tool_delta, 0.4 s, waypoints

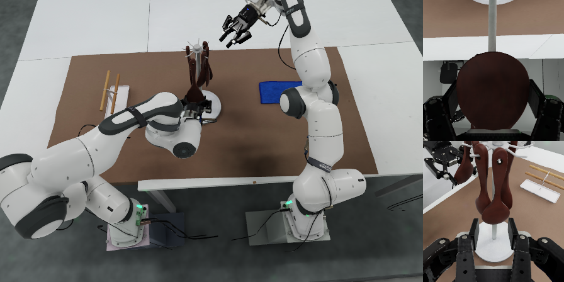R 40 789 833, -70 46 -55, -63 -2 78, 42. L -85 879 620, 4 45 89, -100 0 5, 76. Camera 1156, -2 90 43, 100 2 0

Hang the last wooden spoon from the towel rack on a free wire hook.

R500500500500500500499 L501497501500500500459
